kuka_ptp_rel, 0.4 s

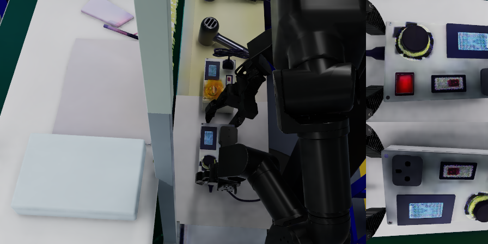R joints 26 -33 52 -115 57 43 25, 146 -77 44, 38 25 -89, 92 0 39, 76. L joints 10 48 -57 -122 -31 50 -34, 151 136 48, 11 -25 -96, -99 -1 -11, 77. Camera 212 715 1347, 4 -52 -85, -100 -7 0

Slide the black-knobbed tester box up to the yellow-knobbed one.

R: PTP_REL {A1 1.14, A2 -2.63, A3 -1.85, A4 -1.02, A5 -2.17, A6 -1.46, A7 -1.16}
R: GRIP(74.8)
L: PTP_REL {A1 -1.29, A2 -2.81, A3 -2.25, A4 0.45, A5 -2.37, A6 2.50, A7 -1.19}
L: GRIP(76.0)
